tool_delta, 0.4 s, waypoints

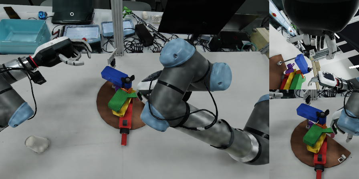R 94 629 298, -16 84 -52, -53 36 77, 76, tips -28 93 199, -27 182 198, -52 159 185, -19 106 114, -62 116 85. L -187 478 435, 89 -37 -27, -31 -7 -95, 59, tips -66 -93 182, -64 -171 185, -84 -159 173, -37 -102 119, -79 -117 77. Camera 844, 4 86 50, 100 -5 0

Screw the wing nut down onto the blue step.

R506501461493470455508t500501500i500500500m500500500r500500500 L500500500500500500501t500499500r500500500
